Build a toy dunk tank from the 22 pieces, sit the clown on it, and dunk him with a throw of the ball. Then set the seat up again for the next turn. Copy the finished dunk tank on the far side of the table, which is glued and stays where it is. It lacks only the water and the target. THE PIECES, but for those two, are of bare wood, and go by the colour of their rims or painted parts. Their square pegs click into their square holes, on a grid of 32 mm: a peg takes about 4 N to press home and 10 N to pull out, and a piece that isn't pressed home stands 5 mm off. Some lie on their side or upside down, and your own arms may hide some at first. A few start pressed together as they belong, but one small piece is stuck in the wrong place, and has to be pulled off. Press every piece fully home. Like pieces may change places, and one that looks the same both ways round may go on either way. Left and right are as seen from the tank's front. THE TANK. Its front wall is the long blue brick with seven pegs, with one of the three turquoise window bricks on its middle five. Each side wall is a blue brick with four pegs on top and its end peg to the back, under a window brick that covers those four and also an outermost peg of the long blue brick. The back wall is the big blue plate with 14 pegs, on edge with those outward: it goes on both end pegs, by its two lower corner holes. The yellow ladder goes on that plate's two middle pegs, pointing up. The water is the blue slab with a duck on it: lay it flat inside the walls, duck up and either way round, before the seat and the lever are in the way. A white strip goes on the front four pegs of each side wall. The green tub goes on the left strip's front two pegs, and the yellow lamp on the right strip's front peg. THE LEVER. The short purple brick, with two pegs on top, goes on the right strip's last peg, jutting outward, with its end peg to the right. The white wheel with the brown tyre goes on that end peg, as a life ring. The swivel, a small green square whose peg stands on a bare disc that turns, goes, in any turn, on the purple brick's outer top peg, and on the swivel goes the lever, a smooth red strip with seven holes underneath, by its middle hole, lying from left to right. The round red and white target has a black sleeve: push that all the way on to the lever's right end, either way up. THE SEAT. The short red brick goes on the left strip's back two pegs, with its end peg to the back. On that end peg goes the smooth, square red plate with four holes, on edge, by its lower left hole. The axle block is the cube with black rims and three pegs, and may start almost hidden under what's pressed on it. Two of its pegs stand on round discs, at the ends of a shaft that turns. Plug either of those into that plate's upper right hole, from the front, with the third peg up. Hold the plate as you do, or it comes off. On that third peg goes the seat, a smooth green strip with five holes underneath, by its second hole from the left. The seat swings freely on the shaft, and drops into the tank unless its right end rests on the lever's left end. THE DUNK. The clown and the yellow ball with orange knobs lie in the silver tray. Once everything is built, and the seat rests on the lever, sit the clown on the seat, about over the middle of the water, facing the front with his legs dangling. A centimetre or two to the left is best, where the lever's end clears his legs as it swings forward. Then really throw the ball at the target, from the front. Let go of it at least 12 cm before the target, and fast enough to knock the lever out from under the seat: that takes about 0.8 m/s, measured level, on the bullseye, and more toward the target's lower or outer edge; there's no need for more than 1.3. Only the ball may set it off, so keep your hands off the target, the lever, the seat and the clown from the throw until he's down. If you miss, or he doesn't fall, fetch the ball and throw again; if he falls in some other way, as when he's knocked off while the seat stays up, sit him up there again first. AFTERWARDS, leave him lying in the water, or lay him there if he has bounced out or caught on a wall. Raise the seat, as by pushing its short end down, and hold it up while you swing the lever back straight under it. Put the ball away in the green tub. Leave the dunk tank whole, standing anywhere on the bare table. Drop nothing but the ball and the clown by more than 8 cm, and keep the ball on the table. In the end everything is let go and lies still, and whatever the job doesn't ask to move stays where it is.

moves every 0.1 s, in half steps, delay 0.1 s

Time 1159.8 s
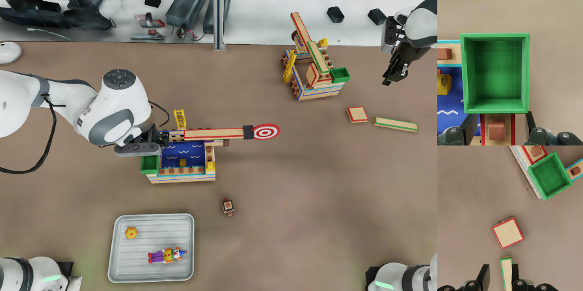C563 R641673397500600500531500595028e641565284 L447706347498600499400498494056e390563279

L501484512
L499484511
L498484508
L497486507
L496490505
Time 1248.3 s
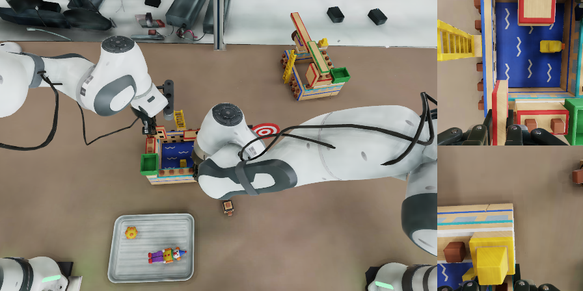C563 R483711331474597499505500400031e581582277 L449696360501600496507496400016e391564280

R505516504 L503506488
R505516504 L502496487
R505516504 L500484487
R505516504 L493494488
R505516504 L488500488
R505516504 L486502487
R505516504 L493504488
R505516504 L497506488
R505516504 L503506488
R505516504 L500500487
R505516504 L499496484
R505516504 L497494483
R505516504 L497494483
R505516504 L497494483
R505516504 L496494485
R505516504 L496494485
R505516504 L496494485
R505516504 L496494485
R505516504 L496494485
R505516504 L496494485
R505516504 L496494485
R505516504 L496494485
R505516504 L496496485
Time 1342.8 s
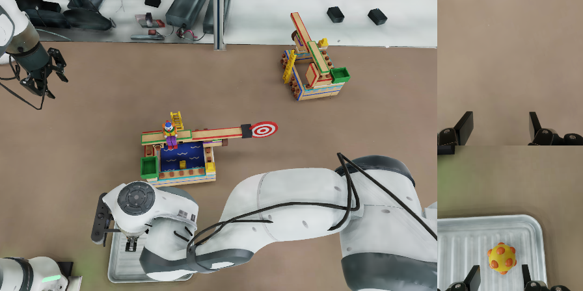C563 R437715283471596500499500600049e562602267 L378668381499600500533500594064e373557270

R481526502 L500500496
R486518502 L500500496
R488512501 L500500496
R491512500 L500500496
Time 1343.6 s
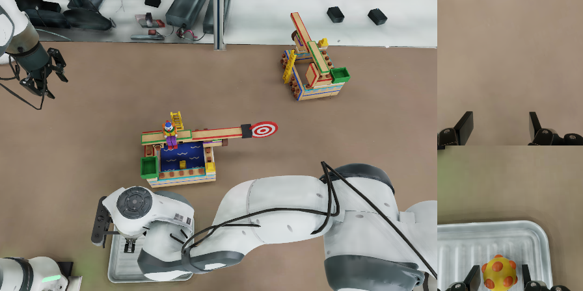C563 R434722283471596500499500600049e559610267 L378668381499600500533500594064e373557270

R496504500 L502500496
hold
hold
hold
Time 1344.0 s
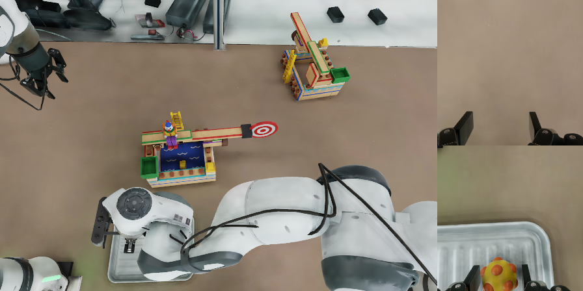C563 R433723283471596500499500600049e558611267 L378668381499600500533500594064e373557270

hold
hold
hold
hold
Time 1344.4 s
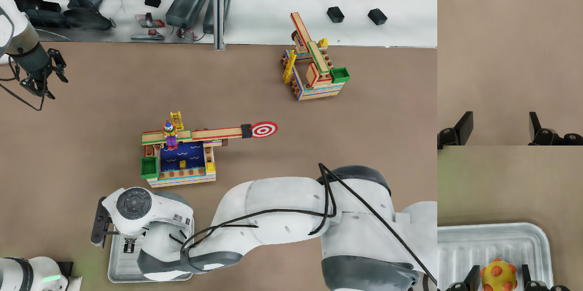C563 R433723283471596500499500600049e558611267 L379668380500600500533500594064e372556269

hold
hold
R500500500500500500460
R500500500500500500460
R500500500500500500460
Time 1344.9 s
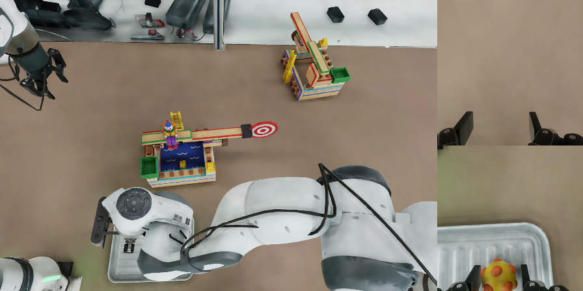C563 R433723283471596500499500600043e558611267 L379668380500600500533500594064e372556269

R501500498500500500462
R501500498500500500462
R501500498500500500462
R501500498
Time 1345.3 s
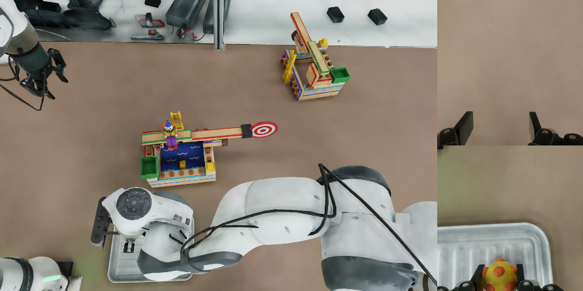C563 R433723283471596500499500600038e558611267 L379668380500600500533500594064e372556269

R501498498
R501500498
R501500498
R501500498
R501500498
R501474498 L521492488499506497460
R501448498 L543482474499512497460
R531418510496506498490 L582466450499528493460
R562394523491514496490 L610452429500540491460
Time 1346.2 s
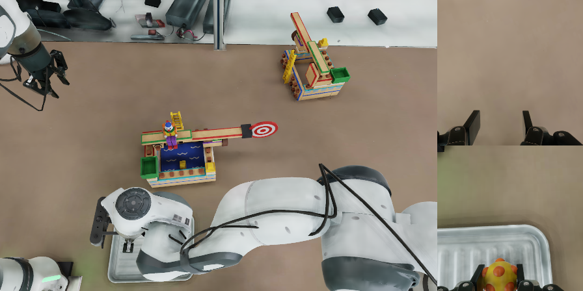C563 R432721283470595500499500600038e559610267 L382667380501600500536499593043e372556268

R612392539483526490490 L625442411502556487465
R655400546476536486490 L629436402502564486476
R682410546468546483490 L625434398505572485485
R695418538465552481490 L624434400508576484500
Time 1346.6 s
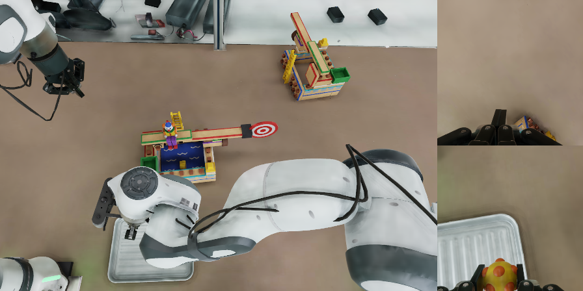C563 R441709291472596500513504599038e566598269 L403660369508600500559495581001e367554260

R695420532464558478490 L624436400510580483500
R691422528462562477490 L627438401512580484500
R686420525463566476490 L629438402513578482500
R681422525464568474490 L631438403513576482500
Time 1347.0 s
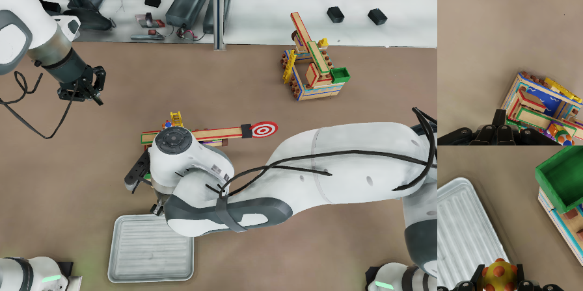C563 R466699301481598491544516589038e579581272 L424651356517598501585484550000e360554252

R676422527466570473490 L626442410514568485500e482502464
R673422528468572474490 L618444417513560486500e490500471
R669422528471570473490 L600452431512546488500
R667422527471570473490 L585460443511536492500
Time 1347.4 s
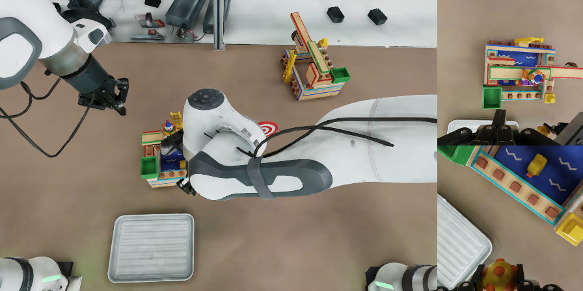C563 R490690310492598482575518564038e591571272 L444642342526597500595474516000e357554248

R663422525475566473490 L563470461510524494500
R659422525476562475490 L547474472506516496500
R645426521479554479490 L527482484504510497500
R634430516482548482490 L514486494501506498500
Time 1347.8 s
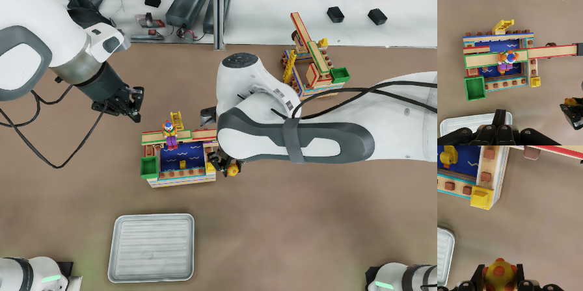C563 R512682318500597476593509537038e600565270 L454639336529596500596471504000e357554246

R612440507484536488490 L506488501
R593448500486528491490 L505488503
R569458491489520495490 L504488502
R551466487492514498490 L504488502
